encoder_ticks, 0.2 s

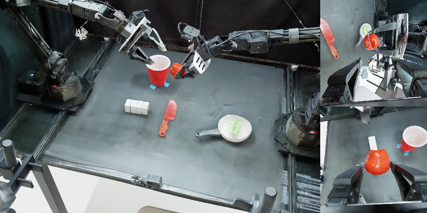R joints -1 -9 23 -1 27 8, 1 -5 224, 1 74 -67, 99 -9 -8, 52. L joints 0 -26 32 1 28 -91, -10 73 283, -1 -83 -56, -1 -56 83, 66. Camera -858 -157 931, 68 18 -71, 25 -97 0
2040,1948,2313,2039,2350,2141,52,2044,1747,2418,2062,2368,1013,66

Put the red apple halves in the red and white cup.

2038,1938,2317,2050,2305,2048,11,2044,1747,2418,2062,2368,1013,67
